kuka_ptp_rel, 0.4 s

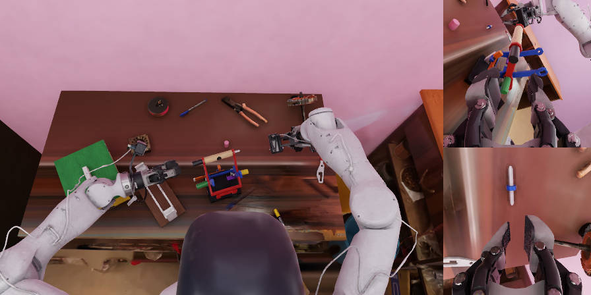R joints 16 -62 -37 -47 -56 -54 -2, 617 -267 72, 25 22 -94, 94 16 29, 18. L joints 24 -26 -6 -90 -38 -40 -22, 463 146 179, 35 -93 -7, -51 -26 82, 34. Camera 78 14 1111, 45 -2 -90, -1 -100 1

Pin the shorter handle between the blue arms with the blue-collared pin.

R: PTP_REL {A1 -0.10, A2 -0.13, A3 -0.15, A4 0.32, A5 -0.09, A6 0.00, A7 -0.30}
R: GRIP(17.1)
L: PTP_REL {A1 0.00, A2 0.34, A3 -0.16, A4 -0.27, A5 0.18, A6 0.13, A7 0.04}
L: GRIP(35.2)
